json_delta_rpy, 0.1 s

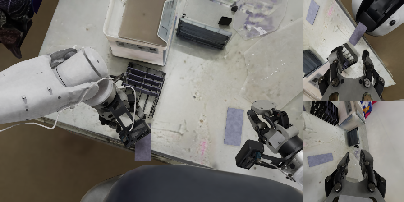R 370 -191 199, 68 65 -34, 57 -18 80, 31. L 310 106 116, -23 -41 -88, -66 73 -17, 55. Camera 182 29 1099, 19 3 -98, 14 -99 0

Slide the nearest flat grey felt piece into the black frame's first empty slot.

{"right": {"position": {"x": -5.2, "y": 2.6, "z": -4.0}, "rotation": {"roll": -3.1, "pitch": -2.7, "yaw": 3.7}, "grip": 0.25}, "left": {"position": {"x": -3.3, "y": -6.2, "z": -10.6}, "rotation": {"roll": 2.2, "pitch": -0.1, "yaw": -7.3}, "grip": 0.45}}
